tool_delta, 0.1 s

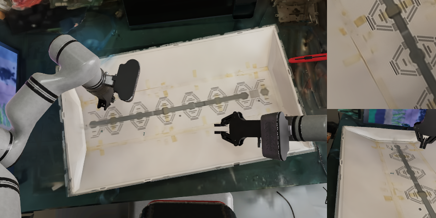R 116 759 126, -75 66 11, 0 -16 99, 13. L -199 786 224, -2 100 4, -29 3 -96, 3. Camera 867, -5 97 24, 100 5 0

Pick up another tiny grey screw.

R500500500500500500499 L524505493502507499497
